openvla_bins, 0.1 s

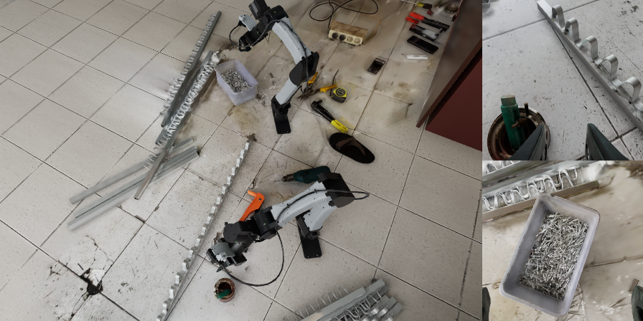R 30 -544 1483, -45 14 88, 62 -66 42, 97. L -80 359 1094, -63 71 31, -57 -70 43, 28. Camera 1282, 0 -53 -85

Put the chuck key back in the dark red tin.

128 128 128 128 128 128 255 125 119 125 128 128 128 72
